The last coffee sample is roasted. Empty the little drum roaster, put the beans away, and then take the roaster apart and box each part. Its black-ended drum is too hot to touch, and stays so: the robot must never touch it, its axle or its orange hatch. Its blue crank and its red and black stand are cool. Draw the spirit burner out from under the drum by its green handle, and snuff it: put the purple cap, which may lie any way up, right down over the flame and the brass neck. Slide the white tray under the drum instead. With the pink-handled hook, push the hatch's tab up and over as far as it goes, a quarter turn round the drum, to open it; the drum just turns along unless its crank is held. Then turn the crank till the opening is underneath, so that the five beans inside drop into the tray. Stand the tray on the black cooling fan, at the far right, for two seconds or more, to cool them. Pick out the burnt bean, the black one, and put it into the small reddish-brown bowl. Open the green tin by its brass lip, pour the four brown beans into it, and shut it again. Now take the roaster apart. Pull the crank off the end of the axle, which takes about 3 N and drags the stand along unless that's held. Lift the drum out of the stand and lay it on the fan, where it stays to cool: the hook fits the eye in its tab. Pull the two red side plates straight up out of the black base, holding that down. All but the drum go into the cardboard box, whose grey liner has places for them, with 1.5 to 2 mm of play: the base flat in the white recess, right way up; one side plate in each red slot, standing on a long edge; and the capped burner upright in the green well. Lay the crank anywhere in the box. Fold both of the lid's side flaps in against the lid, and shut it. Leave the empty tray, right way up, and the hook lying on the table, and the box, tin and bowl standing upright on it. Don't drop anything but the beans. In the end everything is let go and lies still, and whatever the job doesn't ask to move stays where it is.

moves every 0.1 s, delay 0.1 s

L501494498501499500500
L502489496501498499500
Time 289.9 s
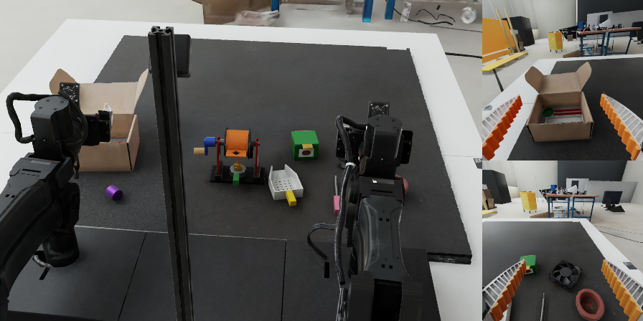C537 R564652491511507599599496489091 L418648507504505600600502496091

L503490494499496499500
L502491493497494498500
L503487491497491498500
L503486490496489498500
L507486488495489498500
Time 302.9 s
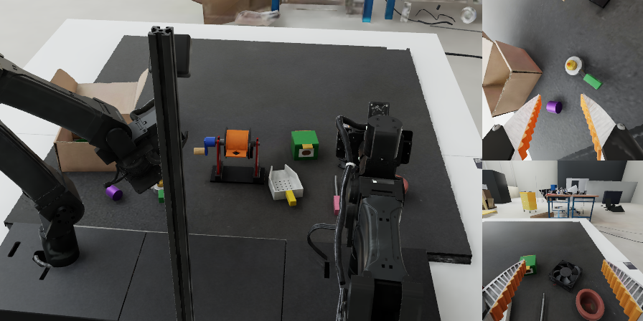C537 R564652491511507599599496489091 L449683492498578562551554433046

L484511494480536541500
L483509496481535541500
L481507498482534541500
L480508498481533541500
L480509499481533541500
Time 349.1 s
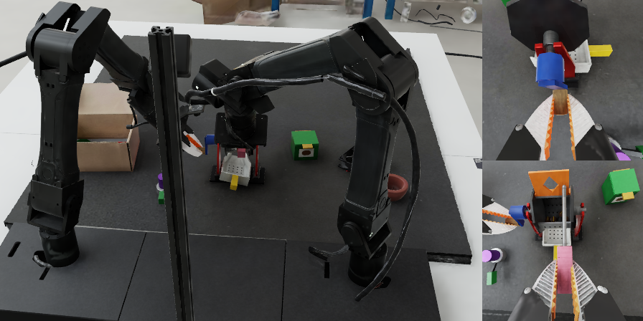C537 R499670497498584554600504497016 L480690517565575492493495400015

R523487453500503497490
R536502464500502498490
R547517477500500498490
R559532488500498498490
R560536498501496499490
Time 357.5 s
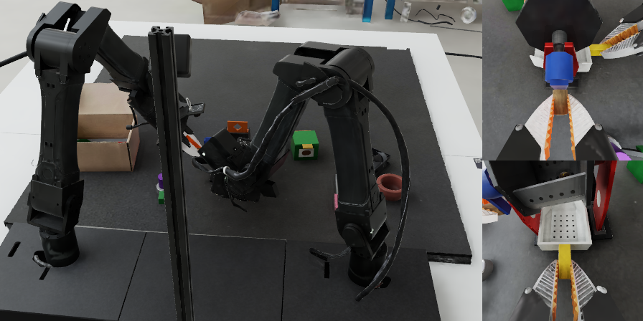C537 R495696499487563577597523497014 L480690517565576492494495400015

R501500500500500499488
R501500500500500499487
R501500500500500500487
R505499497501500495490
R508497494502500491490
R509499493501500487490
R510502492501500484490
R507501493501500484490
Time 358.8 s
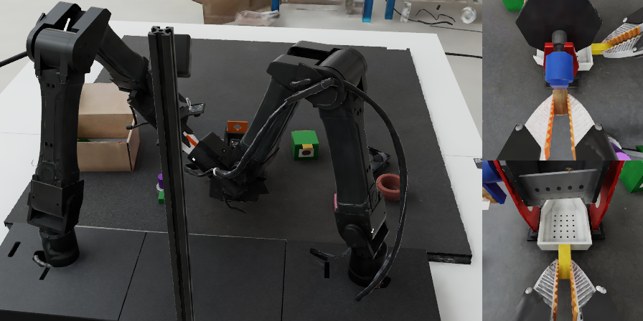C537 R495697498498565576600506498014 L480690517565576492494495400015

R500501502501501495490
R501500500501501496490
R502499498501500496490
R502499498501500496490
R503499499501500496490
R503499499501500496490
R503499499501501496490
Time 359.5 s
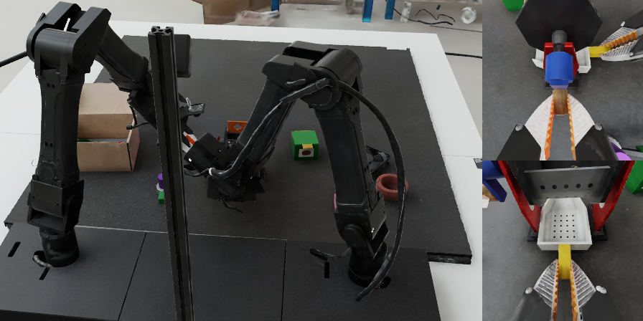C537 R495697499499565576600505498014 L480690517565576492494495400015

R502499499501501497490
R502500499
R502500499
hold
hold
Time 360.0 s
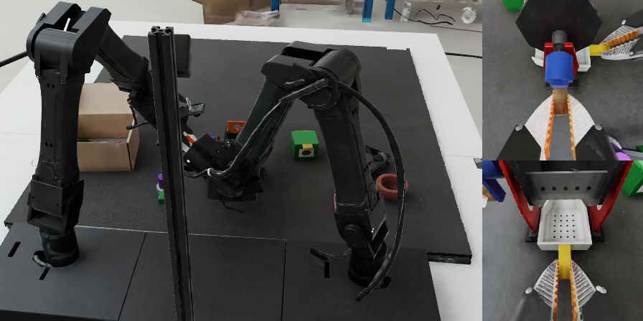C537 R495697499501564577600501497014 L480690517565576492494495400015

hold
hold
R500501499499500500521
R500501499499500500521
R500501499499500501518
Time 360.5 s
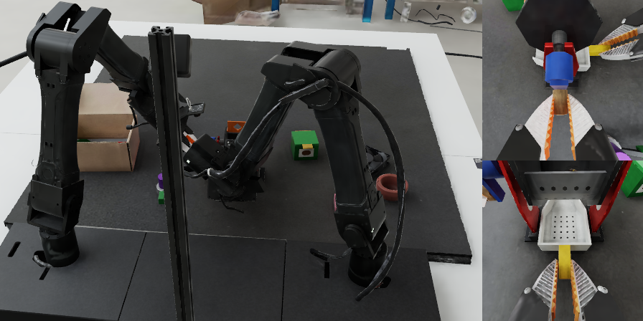C537 R495697499501564577600501497033 L480690517565576492494495400015

hold
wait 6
L498496508
L495492516
L496488519
L495488521
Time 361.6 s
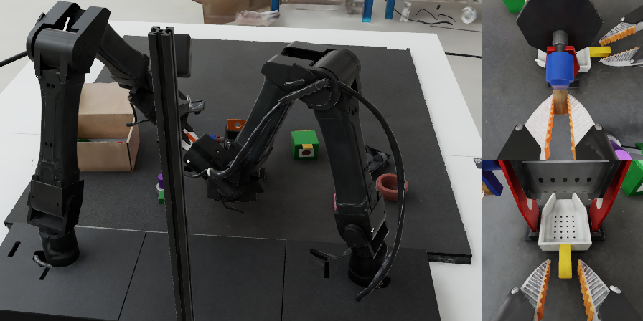C537 R495697499501564577600502497034 L480687521565576493493497400015

L495491514498499499490
L496494506495500500490
L497485502497500499490
L498471504500500498490
L502471498
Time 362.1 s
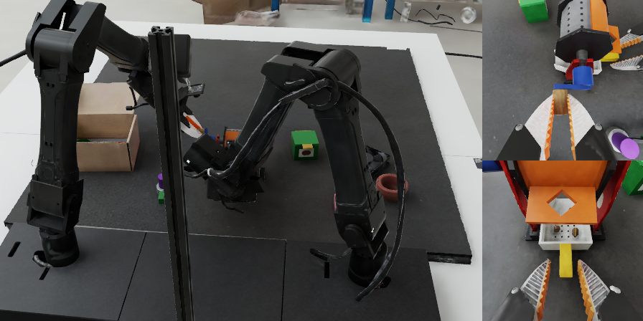C537 R495697499501565576600502497034 L479681525565576494494498400015

L507469492500501497490
L505484489498500498490
L503499489497500500490
L503502492
L502502493
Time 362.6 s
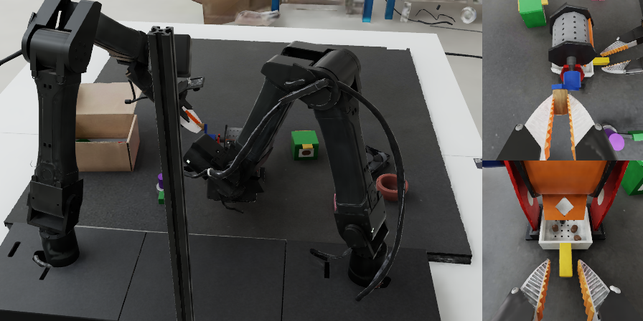C537 R495697499501565576600502497034 L479677523565576493493496400015

L501502494
L501501495
L501505506501499499490
L501509518503499498490
L499520516502499498490
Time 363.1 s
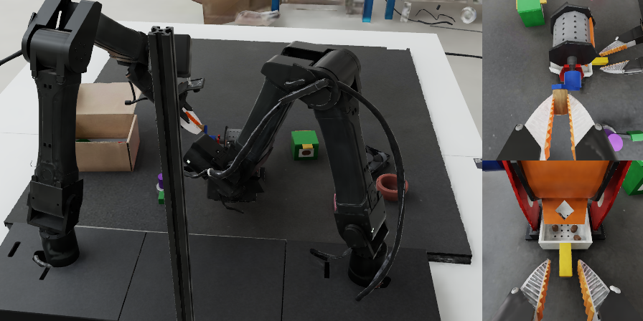C537 R495697499501565576600502497034 L479678523565576492493496400015

L498530513
L501533505500500499490
L504533497
L504523492501500499490
L503514489503499498490
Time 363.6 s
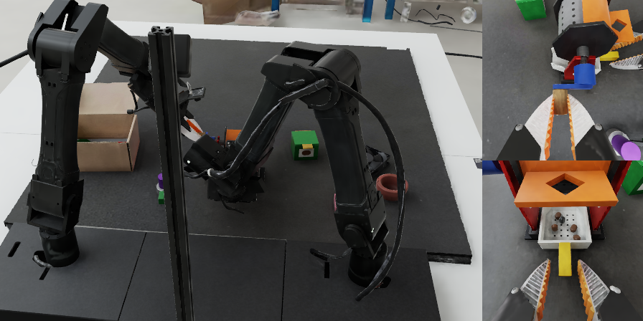C537 R495697499501565576600502497034 L480686524565576494494497400015

L501514483499500500490
L500512480497501500490
L501504489
L501501495
L501501498
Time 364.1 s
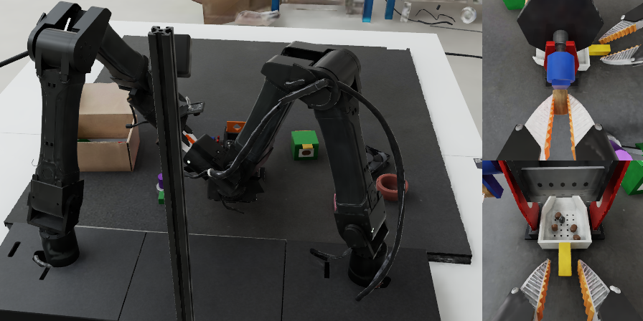C537 R495697499501565576600502497034 L479690518565576491493493400015

L501501498
L501501498
L501501498
L501501498
hold
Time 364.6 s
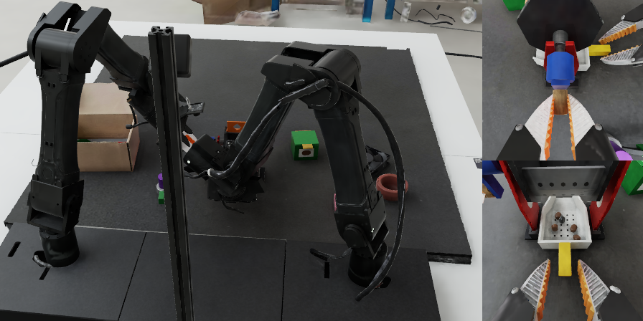C537 R495697499501565576600502497034 L479690518565575491493494400015

hold
hold
hold
hold
R500500500501500499466
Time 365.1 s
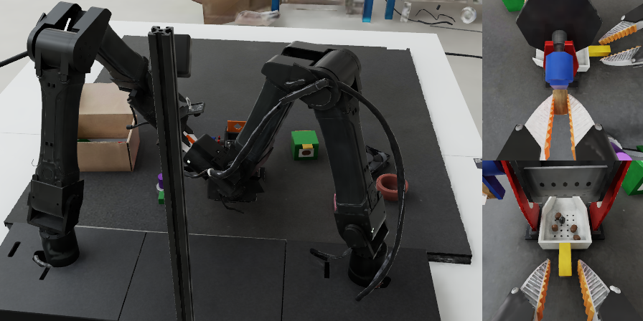C537 R495697499501565576600502497034 L480690518565575491493494400015

R500499500501500500466
R500500501501500499487
R500500501500500499488
R500500501500500499488
R502494494501502501490
R503488487502503504490
R506489474501504503490
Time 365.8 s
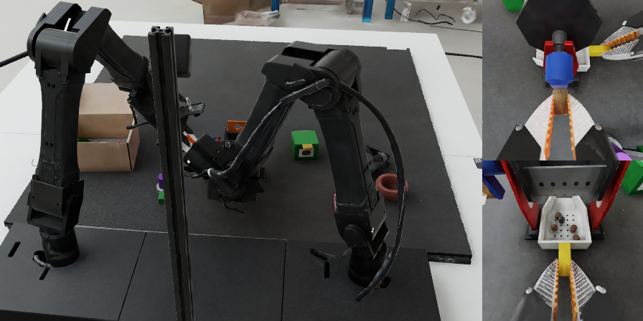C537 R495697497500565576600503497014 L480690518565575491493494400015

R509494465501505501490
R510498460501505498490
R512501458501505497490
R509492461502506499490
R505483465503506502490
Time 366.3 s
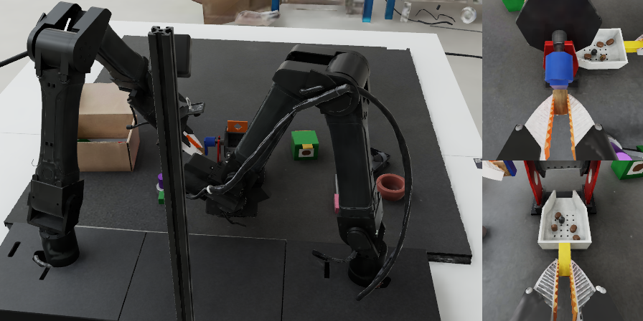C537 R495695481499565576600504498014 L480690518565575491493494400015

R524480472503507499490
R542480479502507495490
R560477491502509493490
R573477498501511490490
R572478503499509490490
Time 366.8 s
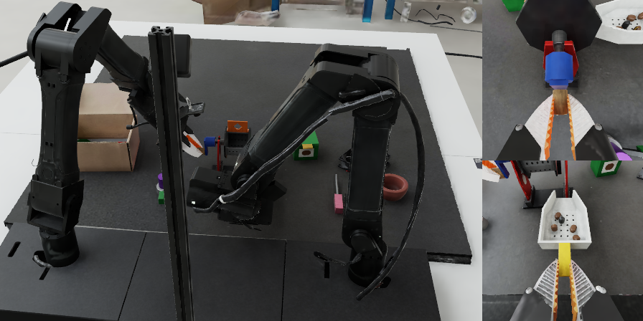C537 R507688472502566575600505492014 L480690518565575491493494400015

R569481505498507491490
R565487508497505491490
R560492511497502491490
R549496519498501493490
R540497525499499496490
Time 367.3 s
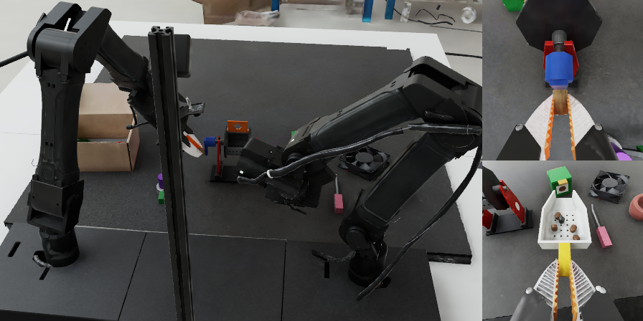C537 R532680477513565575598506479013 L480690518565575491493494400015

R531498531500497498490
R523495536503496501490
R519496542504494501490
R518496547505494502490
R517486559511495503490
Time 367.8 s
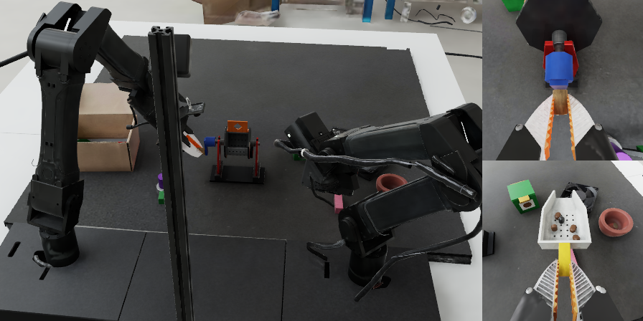C537 R551681488522565573595504468014 L480690518565575491493494400015

R516475571516495503490
R515477570516496503490
R516478568516498502490
R512477563515498502490
R511477558514499502490
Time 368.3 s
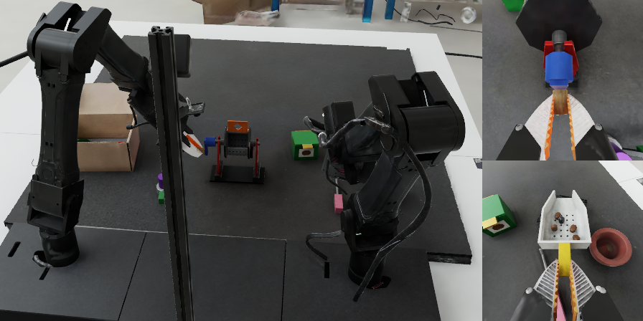C537 R563686502527566570592502462013 L480690518565575491493494400015

R508487541508499500490
R506498526502499498490
R501498519
R500493518504499499490
R500486521507499500490
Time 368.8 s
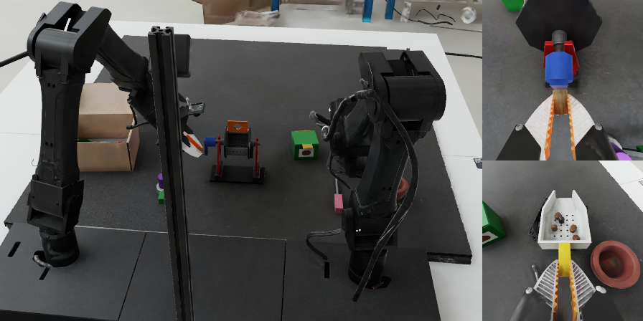C537 R565689506529568567592499461014 L480690518565575491493494400015

R500484521507499500490
R500484521507499500490
R500485520507499500490
R501488517506499500490
R501493511505499501490
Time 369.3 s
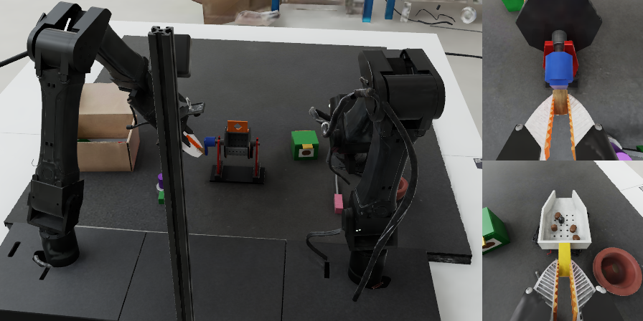C537 R566686510529566570592500461014 L480690518565575491493494400015

R499496507503499501490
R498497504
R497499503
R497500501
R498500501
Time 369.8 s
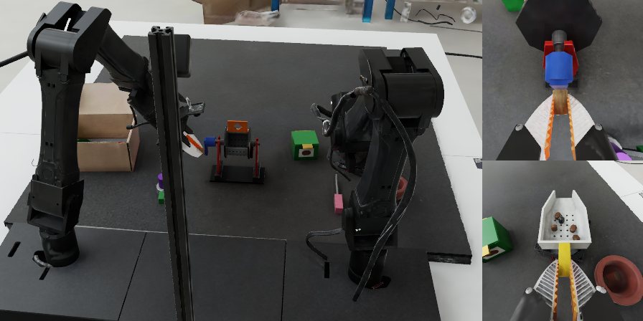C537 R566685512528564572592502462014 L480690518565575491493494400015

hold
hold
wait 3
R500509495
R500518491498500500490
R500521491
